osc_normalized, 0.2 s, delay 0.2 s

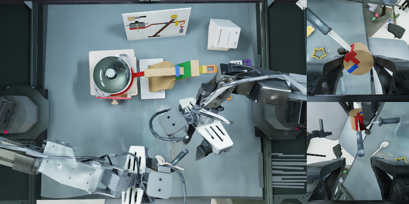R -94 -100 280, -72 20 -67, 68 42 -60, 43. L -179 -14 239, -27 -60 -75, -96 12 25, 44. Camera 0 2 848, 5 -1 -100, -1 -100 1

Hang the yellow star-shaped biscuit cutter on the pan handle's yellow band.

[-0.009, -0.044, -0.107, -0.076, -0.105, 0.042, -0.85, 0.085, 0.142, 0.060, 0.064, 0.051, 0.118, 1.00]
